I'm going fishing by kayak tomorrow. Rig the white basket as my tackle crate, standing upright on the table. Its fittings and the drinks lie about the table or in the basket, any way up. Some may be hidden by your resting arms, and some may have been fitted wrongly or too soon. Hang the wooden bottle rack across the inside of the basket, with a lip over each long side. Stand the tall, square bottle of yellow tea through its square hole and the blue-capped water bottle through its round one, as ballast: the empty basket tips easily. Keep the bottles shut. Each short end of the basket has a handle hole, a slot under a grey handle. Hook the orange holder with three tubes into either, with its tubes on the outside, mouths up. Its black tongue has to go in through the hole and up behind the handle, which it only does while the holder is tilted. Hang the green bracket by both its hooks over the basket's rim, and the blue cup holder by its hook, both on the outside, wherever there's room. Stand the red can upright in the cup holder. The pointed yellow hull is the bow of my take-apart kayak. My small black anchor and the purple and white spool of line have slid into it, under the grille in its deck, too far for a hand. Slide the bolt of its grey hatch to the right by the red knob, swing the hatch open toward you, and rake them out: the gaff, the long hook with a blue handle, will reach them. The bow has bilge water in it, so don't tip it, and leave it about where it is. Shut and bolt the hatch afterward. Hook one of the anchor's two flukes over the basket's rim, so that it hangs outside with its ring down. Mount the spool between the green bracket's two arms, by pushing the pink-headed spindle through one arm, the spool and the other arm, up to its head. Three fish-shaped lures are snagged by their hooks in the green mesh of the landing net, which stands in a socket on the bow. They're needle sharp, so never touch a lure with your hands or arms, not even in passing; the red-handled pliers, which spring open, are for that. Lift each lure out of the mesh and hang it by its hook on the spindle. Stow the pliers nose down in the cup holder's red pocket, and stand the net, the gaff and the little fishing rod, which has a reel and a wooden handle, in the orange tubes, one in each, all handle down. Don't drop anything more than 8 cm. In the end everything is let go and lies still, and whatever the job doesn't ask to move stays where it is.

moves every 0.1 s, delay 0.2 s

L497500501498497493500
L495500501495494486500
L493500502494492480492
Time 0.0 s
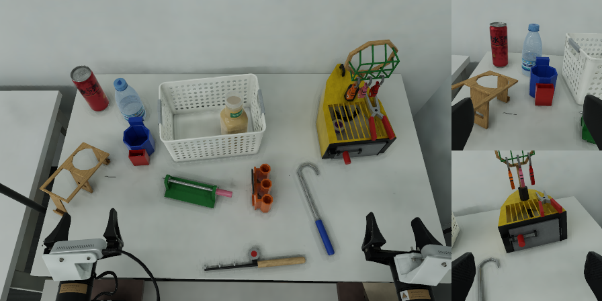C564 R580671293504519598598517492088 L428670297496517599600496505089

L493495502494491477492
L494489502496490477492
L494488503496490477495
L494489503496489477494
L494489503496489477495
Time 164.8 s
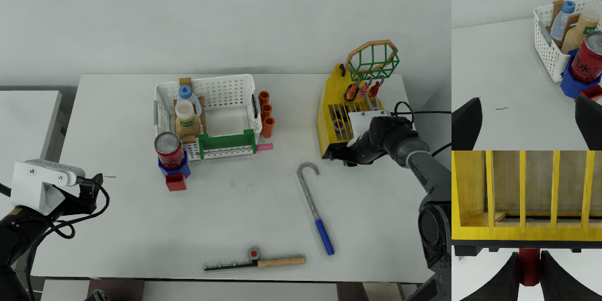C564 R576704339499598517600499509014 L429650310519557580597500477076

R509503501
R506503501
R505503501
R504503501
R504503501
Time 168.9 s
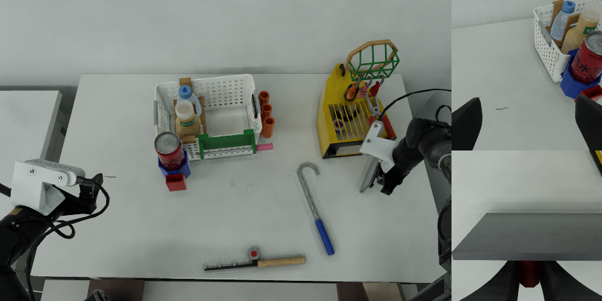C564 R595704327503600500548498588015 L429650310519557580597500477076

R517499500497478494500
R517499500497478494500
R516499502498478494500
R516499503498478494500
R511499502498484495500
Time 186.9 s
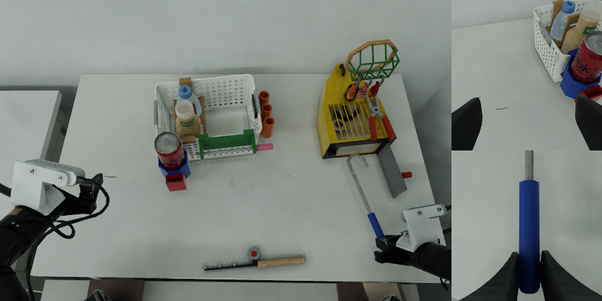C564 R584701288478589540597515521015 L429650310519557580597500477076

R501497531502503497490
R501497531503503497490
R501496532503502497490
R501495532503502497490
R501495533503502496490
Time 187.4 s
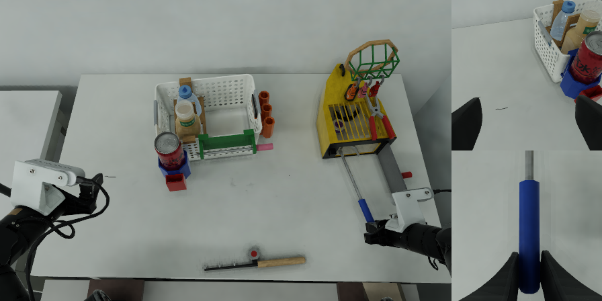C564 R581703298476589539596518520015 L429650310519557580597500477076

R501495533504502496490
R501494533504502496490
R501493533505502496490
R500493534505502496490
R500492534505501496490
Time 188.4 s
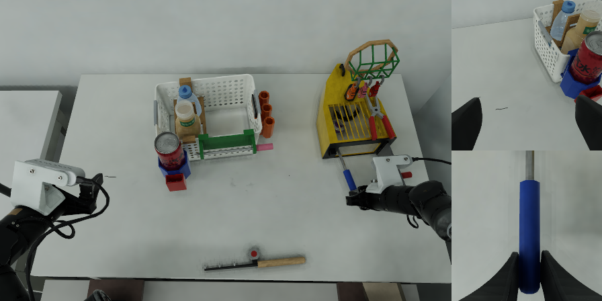C564 R575704317476589537597520516015 L429650310519557580597500477076

R505490520506500495490
R506490518506499495490
R506490517506499495490
R505490518506499495490
R505490518506499495490
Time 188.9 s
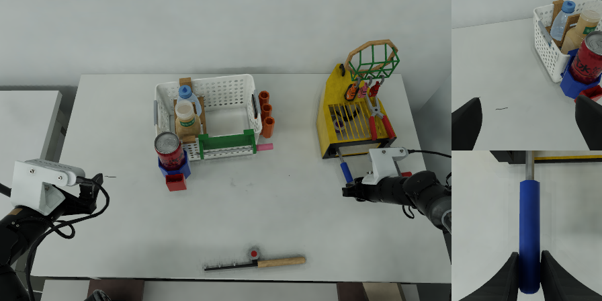C564 R574704322476589538597520516015 L429650310519557580597500477076

R505490518506499495490
R505490515506499495490
R506489512506499495490
R507489510506499495490
R507489509506499495490
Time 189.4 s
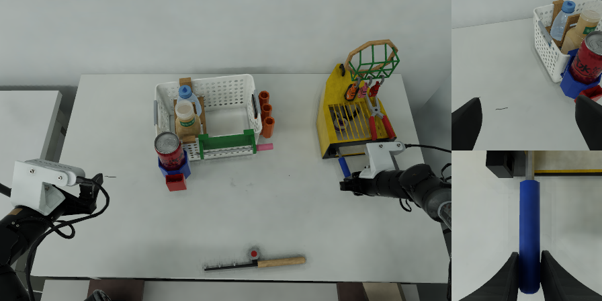C564 R573704325476589538597519516015 L429650310519557580597500477076

R507489509506499495490
R507489509506499495490
R506490509505500496490
R505490508505500497490
R504492507504501498490
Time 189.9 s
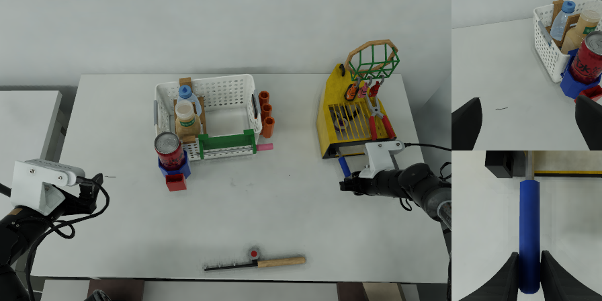C564 R574704325478590538597517517015 L429650310519557580597500477076

R502495504
R501498502
hold
hold
hold
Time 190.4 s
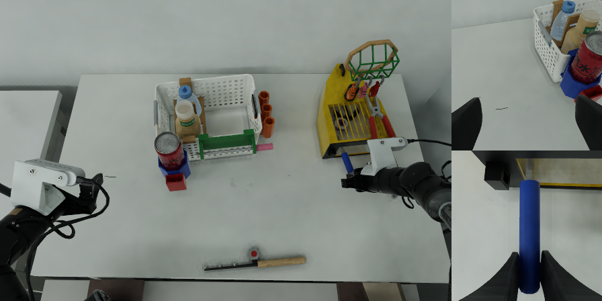C564 R575702327480589541597514517015 L429650310519557580597500477076

R503499501499500499490
R506499502498500498490
R505499502498500498490
R504501500496499498490
R504503499494499498490
R503504499493499498490
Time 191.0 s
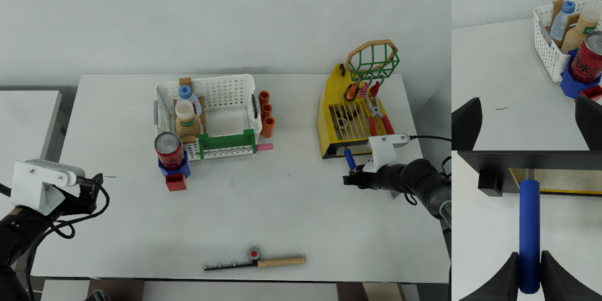C564 R576701329482589542598511517015 L429650310519557580597500477076

R501505498492500499490
R500506497492500499490
R499507497492500500490
R499507497492499500490
R499506497492499499490
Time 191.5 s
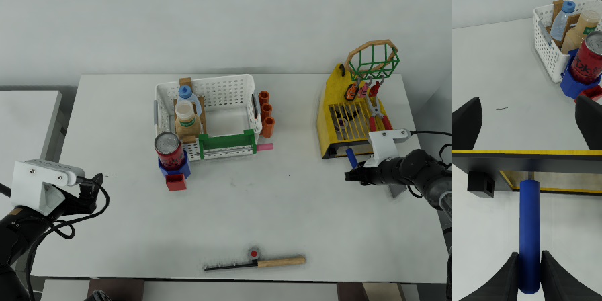C564 R578701330485592535598510516015 L429650310519557580597500477076

R499505496494499499490
R499505496496500500490
R499504496497500500490
R499504496
R499504497
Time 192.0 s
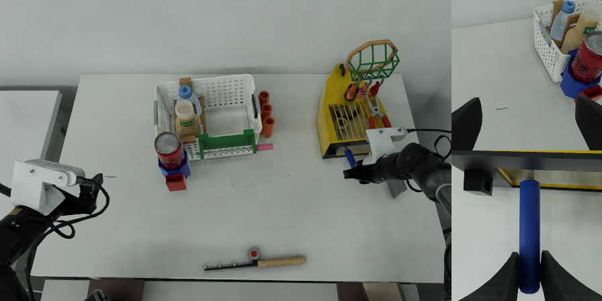C564 R578701330486594531598510516015 L429650310519557580597500477076

R499503497
R500502498
hold
hold
hold
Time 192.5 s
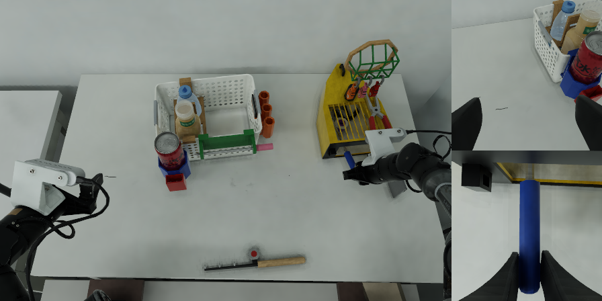C564 R578702329485595529598510515015 L429650310519557580597500477076

hold
R501500498
R501501496
R501501494
R502501493
R503502491
R503502491
R503503491
R503503491
R503503490
R504503490
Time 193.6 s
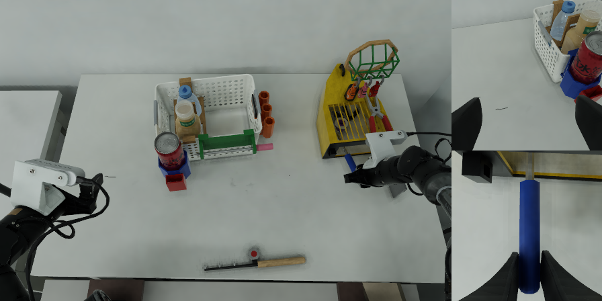C564 R578702327486595529598510517015 L429650310519557580597500477076

R504503490
R504503490
R503503490
R503504490
R503504490
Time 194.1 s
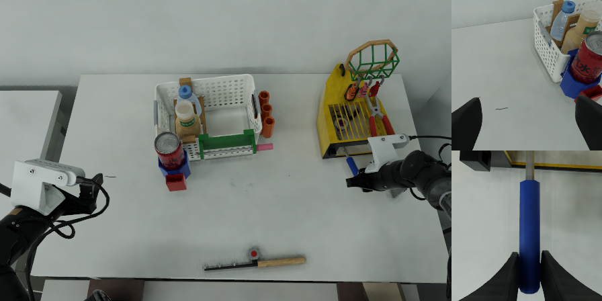C564 R579702325486595529598510517015 L429650310519557580597500477076

R503504490
R503504490
R503504490
R503504490
R503504490
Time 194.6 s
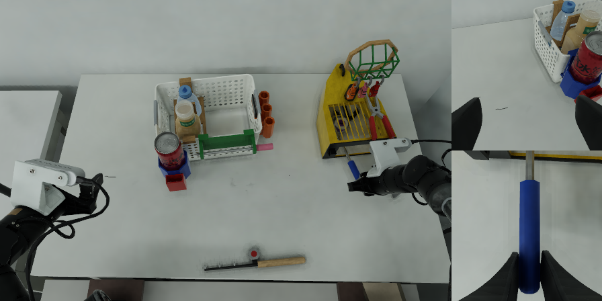C564 R579703322486595529598510517015 L429650310519557580597500477076

R503504491
R503502492
R503502492
R503503491
R503503492
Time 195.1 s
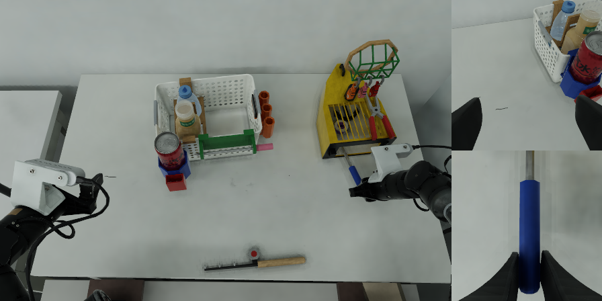C564 R580704319485595528598510517015 L429650310519557580597500477076

R503503492
R503503492
R503503491
R503503490
R503503490
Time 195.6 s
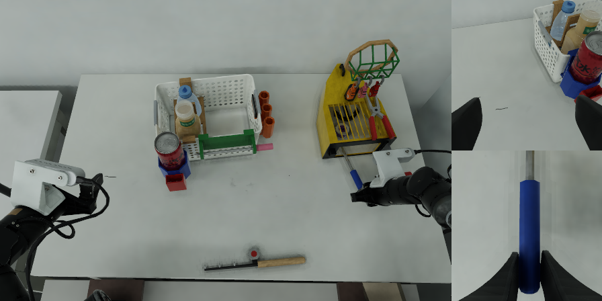C564 R580704316485595528598510517015 L429650310519557580597500477076

R503503490
R503503489
R503503489
R503503489
R503504489
